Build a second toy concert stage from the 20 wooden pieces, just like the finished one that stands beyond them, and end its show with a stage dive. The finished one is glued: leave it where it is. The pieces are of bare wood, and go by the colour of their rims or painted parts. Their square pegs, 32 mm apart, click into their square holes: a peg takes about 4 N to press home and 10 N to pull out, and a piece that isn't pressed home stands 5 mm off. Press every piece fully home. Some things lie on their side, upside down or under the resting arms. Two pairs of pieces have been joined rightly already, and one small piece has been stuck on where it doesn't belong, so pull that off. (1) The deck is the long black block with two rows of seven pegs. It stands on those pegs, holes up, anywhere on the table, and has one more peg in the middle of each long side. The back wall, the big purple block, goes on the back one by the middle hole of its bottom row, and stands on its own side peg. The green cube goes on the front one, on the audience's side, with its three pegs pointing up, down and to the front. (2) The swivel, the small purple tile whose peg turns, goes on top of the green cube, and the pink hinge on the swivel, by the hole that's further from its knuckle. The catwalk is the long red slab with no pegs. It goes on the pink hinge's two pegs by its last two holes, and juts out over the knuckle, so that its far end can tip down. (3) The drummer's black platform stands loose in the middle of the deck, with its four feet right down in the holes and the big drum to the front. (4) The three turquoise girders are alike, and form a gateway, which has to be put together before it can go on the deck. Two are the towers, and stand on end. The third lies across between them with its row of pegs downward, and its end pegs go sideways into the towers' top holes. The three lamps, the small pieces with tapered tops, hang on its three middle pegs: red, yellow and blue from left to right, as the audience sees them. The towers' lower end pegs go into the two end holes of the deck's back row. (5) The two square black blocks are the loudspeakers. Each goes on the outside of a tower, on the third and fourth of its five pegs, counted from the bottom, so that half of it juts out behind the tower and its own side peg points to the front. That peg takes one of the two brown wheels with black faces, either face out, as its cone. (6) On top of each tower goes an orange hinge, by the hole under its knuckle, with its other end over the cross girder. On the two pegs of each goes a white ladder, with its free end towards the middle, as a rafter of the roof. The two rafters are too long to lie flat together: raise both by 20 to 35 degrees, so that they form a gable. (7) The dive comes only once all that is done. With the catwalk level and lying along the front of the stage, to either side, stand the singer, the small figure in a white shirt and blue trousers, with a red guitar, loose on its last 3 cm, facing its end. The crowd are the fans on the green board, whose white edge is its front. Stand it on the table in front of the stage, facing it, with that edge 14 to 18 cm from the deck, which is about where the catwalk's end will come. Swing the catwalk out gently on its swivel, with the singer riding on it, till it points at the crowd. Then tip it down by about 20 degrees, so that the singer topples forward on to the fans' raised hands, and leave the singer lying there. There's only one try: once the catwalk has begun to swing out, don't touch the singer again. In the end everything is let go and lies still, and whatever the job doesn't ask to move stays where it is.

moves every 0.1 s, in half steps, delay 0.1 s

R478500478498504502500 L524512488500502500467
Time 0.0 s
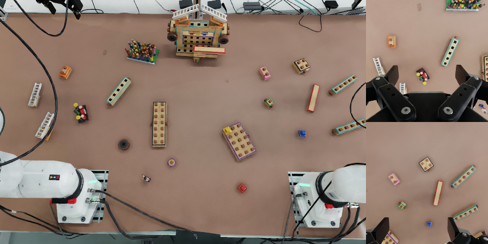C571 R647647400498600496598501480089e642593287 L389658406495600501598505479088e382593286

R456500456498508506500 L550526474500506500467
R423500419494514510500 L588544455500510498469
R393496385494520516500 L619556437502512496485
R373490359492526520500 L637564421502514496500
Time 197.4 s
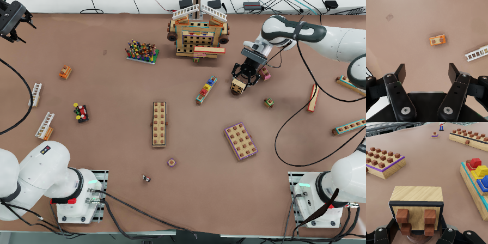C571 R563752384455555430418506557064e646653343 L334687411509599514449516415070e365595290

R506494500500498492490
R508494500500500492490
R508494500500500492490
R508494500500498492490
R508494500500498494490
R510494500
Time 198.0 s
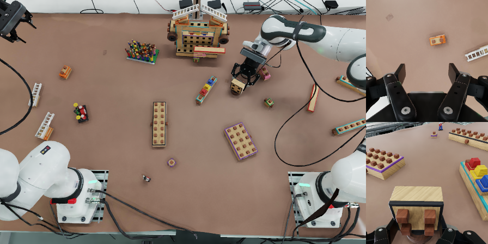C571 R562752385456556430418507557064e646653343 L334687411509599514449516415070e365595290

R510494498
R512494498
R512494498
R510494498
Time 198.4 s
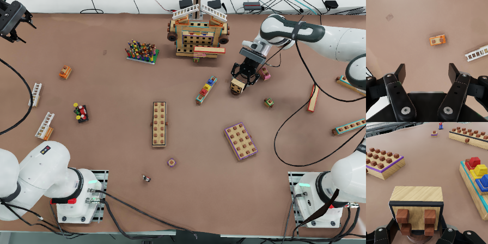C571 R562752385457556429418508557064e645653343 L334687411509599514449516415070e365595290

R508496498
R504496496
R500496496
R498496496
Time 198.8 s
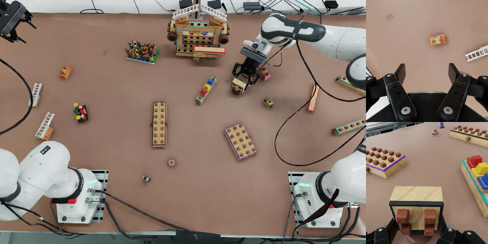C571 R564752385457557429418509557064e645653343 L334687411509599514449516415070e365595290

R498496496
R498498496
R498498496
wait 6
R502500502500500508490
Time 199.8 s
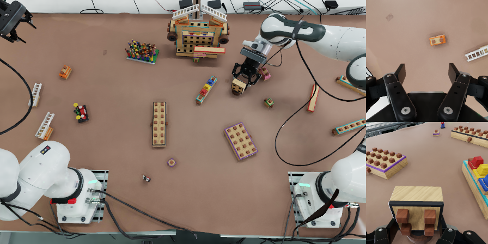C571 R563752384458557429418509556064e645652343 L334687411509599514449516415070e365595290

R504500502498500514490
R504502502498502520490
R504502502496502524490
R500504500494504522490
R492506502494504520490
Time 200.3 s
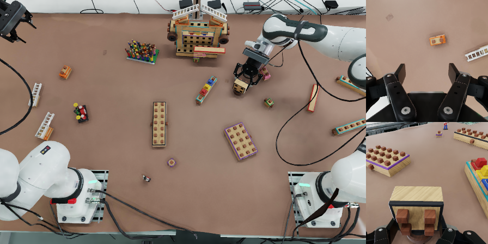C571 R566752384457556429416505555064e646652342 L334687411509599514449516415070e365595290

R486508500496506516490
R484510500496506512490
R484514500496506510490
R484516500498506510490
